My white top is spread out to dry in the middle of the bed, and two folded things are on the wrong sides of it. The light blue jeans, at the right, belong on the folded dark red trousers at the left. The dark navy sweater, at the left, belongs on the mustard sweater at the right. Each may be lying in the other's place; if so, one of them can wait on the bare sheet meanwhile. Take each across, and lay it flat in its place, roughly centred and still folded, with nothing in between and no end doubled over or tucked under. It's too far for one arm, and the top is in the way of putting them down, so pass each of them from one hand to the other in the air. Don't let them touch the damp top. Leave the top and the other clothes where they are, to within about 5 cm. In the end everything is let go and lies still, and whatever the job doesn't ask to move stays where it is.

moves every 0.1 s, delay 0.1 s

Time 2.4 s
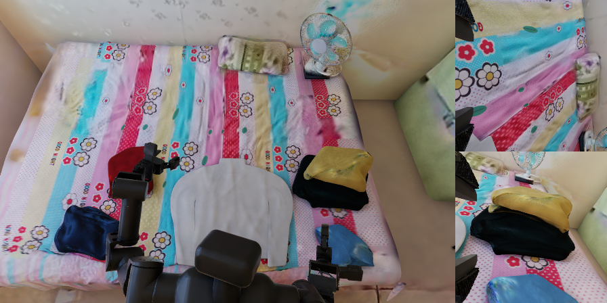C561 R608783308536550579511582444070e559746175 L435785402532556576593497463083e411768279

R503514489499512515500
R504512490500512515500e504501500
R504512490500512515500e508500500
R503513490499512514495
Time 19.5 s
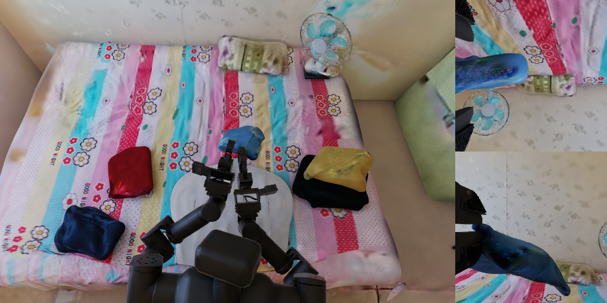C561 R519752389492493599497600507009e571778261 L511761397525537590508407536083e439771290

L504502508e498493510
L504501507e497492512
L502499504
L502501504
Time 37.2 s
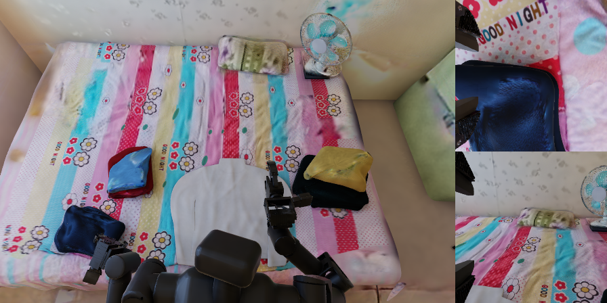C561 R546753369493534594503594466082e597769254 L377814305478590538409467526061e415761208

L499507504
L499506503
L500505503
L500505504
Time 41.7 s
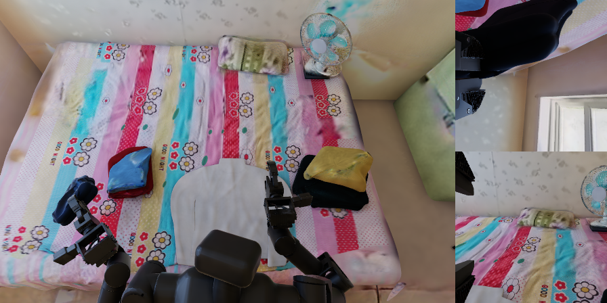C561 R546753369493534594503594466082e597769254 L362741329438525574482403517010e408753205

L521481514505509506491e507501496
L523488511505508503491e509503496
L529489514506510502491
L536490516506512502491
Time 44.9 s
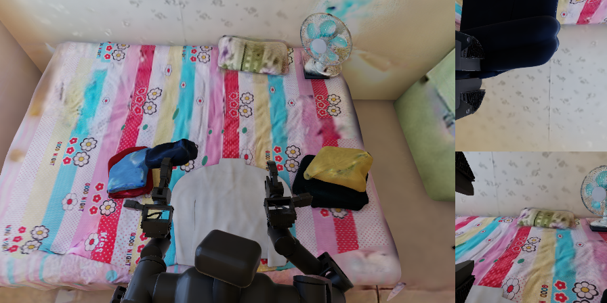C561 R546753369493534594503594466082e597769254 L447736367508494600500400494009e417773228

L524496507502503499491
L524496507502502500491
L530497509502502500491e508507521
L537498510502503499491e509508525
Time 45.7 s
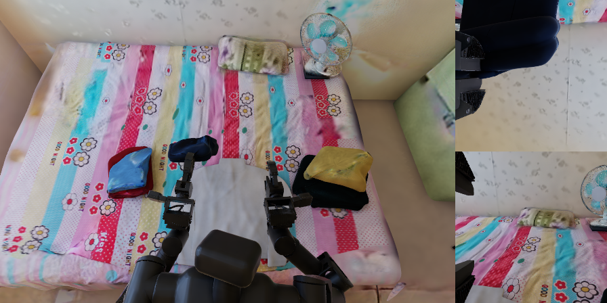C561 R546752369494534594503594466082e597769254 L467738374514494599499400494009e424778241

R493496501 L525496507502502499491e502502521
R489492502499501503500 L524496507502502500491e498501523
R482488502498501505500 L530496509502503500491
R476485503499501507500 L537498510502504500491
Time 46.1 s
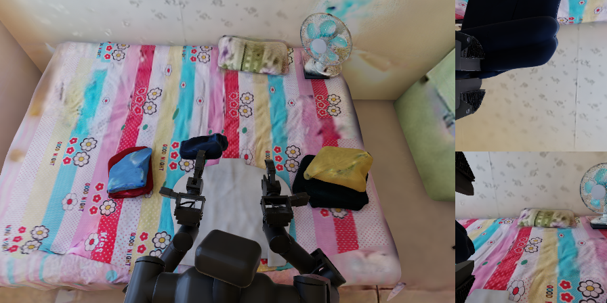C561 R542749369494535593498593465082e591772258 L480740378517494598499400494009e429780250

R486490503499501504500 L524495507502502500491
R485495505499500503500 L523495507502502499491e503499521
R483495508500501503500e476504513 L529496509502502499491e504499526
R478496509499501503500 L537497510503504500491
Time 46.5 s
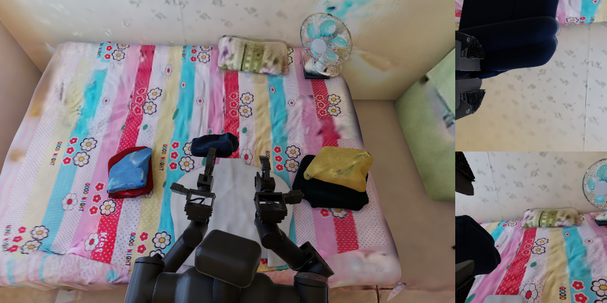C561 R535745371493536593491593464082e583773265 L491742382520494598498400494009e434781256

R486498506 L524494506503503500491
R488500506 L520495506
R489502508 L521496507502501499491e504497521
R488503508e496496511 L522495506e501495524
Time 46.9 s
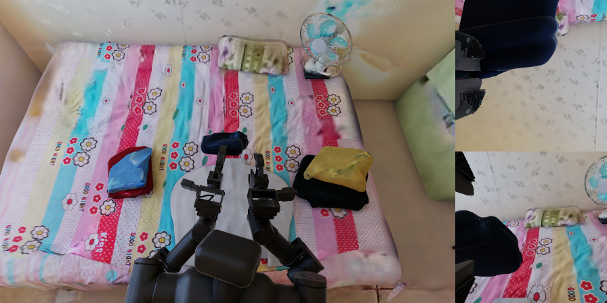C561 R529745373493537593489592463082e575774269 L502744385523493597498400493009e438781263

R491501507e501495511 L518493505502502500491
R492501505 L515493503
R494501504 L510493502
R495500503 L509494502502501500491e496495515
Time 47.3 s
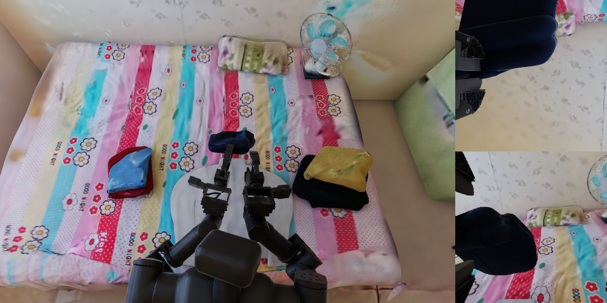C561 R526746375493537593489592463082e574773272 L508744387525493597498400493009e439780269

R496500503 L507493502e492494518
R496500503e505495509 L507493502
R496500503e506493510 L507493501
R496500503 L506494502502501499491
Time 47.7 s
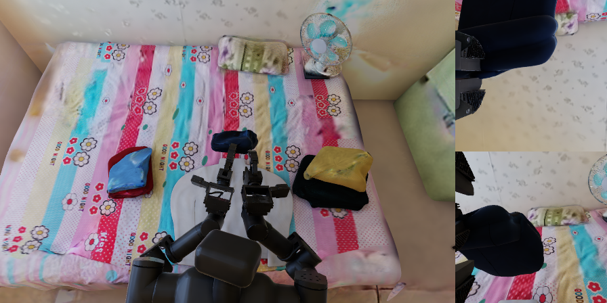C561 R525746377493537593489592463082e574772273 L511745388526493596499400493009e438778274

R496501502 L506493502e497495513
R497501501 L504493501e494495514
R498499501 L502492500
Re504497504 L501492499
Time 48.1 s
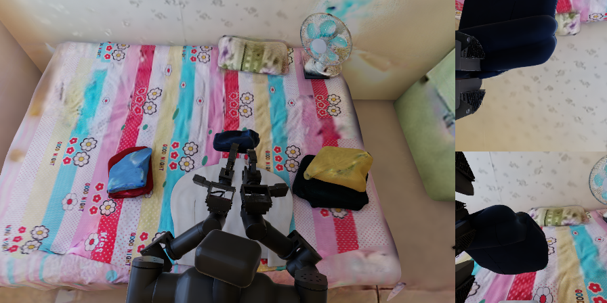C561 R524747377493537593490592463082e574771275 L513745389527493596498400493009e438777277

Re504497504 L500494500
L499494500
L499495500
L499496500
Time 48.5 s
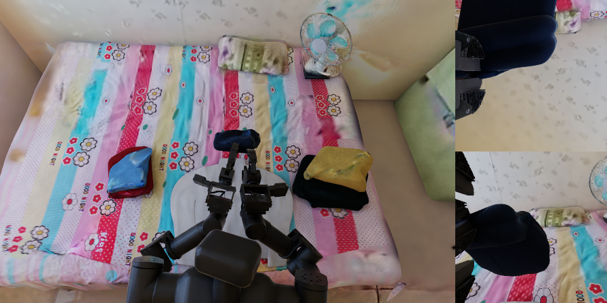C561 R524746378493536593489592463082e575771276 L513744389527492596498400492009e437777277

L500496500
L500497500
hold
hold
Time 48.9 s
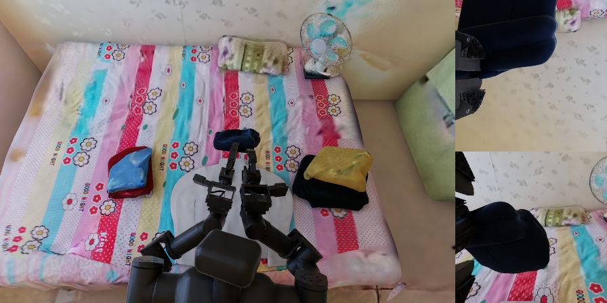C561 R523746378493537593489592463082e575771276 L513743389527491596498400491009e437777278

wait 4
R500501502501499498500
R500502505502499496500
R500502510504497492500
R499503514505496489500
R501504516504497490500
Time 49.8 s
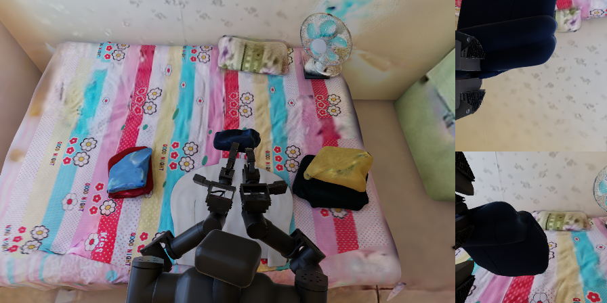C561 R523747380493534594498594466082e578770276 L513743389527491596498400491009e437777278

R499504515503497493500
R500502511503498495500
R500502508502499497500
R499502508
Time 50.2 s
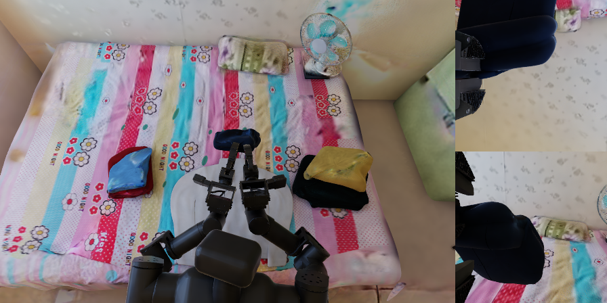C561 R523749386492530595508595470082e581768277 L513743389527491596498400491009e437777278

R499502508
R499500507
R500499505e502495506
R500499506e502495506
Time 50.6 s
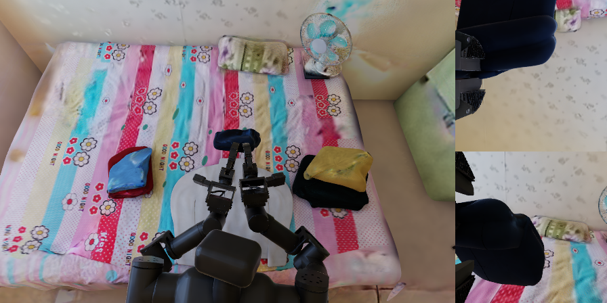C561 R523750388492530595508595470082e581767278 L513743389527491596498400491009e437777278

R499500506
R499500504
R498499501
hold
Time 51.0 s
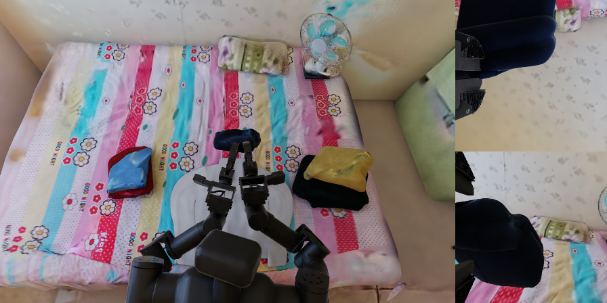C561 R523750390493530595509595470082e581766280 L513743389527491596498400491009e437777278

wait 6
R500500502
R500500504
R500501506500500499500
R501500507
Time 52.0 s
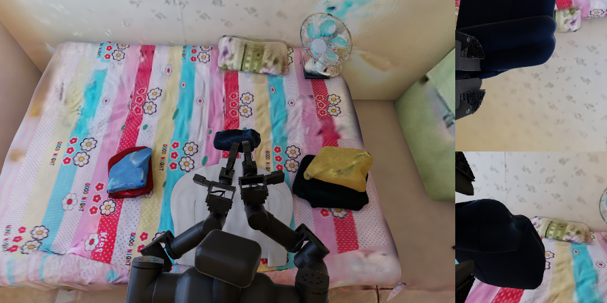C561 R522750391492530595509595471082e581766280 L513743389527491596498400491009e437777278

R501500506
R501499505
R500499505
R501500504
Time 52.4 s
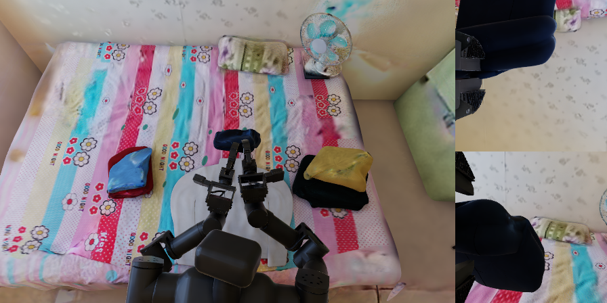C561 R522750393492530595510595471082e581766281 L513743389527491596498400491009e437777278

R501500502
hold
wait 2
R501500504
R501501507
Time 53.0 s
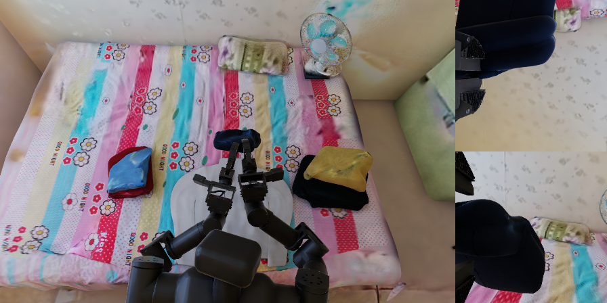C561 R522751394492530595510595471082e580766281 L513743389527491596498400491009e437777278

R501502509500501500500
R501503508
R501503507
R502502507
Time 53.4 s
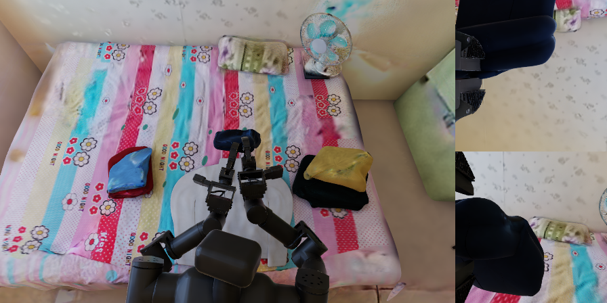C561 R522751397493530595509595471082e579765282 L513743389527491596498400491009e437777278

R501501505
R501501505e502495506
R500501506e502494507
R501501505
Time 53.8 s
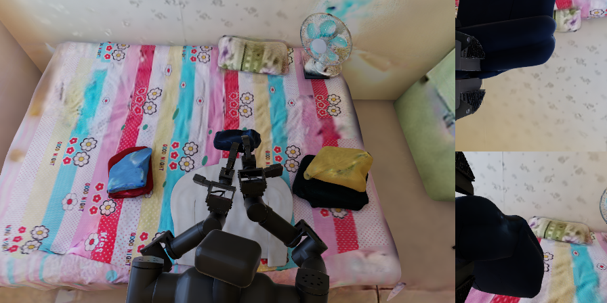C561 R523752399493530595509595471082e579764284 L513743389527491596498400491009e437777278

R501501502500501499460
R500502501500501500460
R499501500499500500460
R500499500500500500460 L501502499
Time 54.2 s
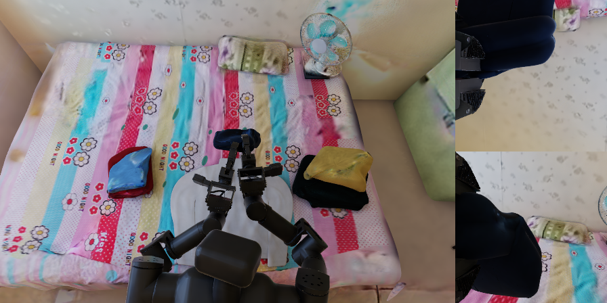C561 R523753400494530595509595471063e579764285 L513743389526491596498400491009e437777278

R500499500500500500460 L502502498
R499501500500499500460 L502501498
R499502500500499500460 L503499498
R500502500499500500460 L503498498
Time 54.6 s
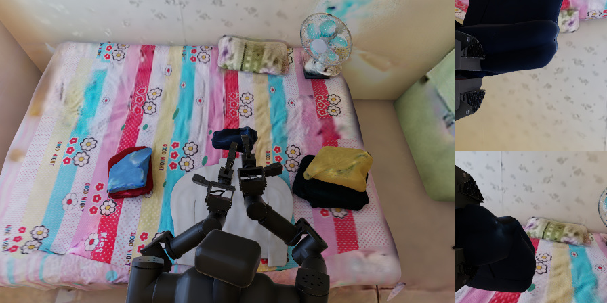C561 R523752400494529595509595471040e579763285 L512744389526492596498400492010e437777278

R500502499499500500461 L504498498
R500502500499500500462 L503498498
R500502500 L503498498
R500502500 L503498498
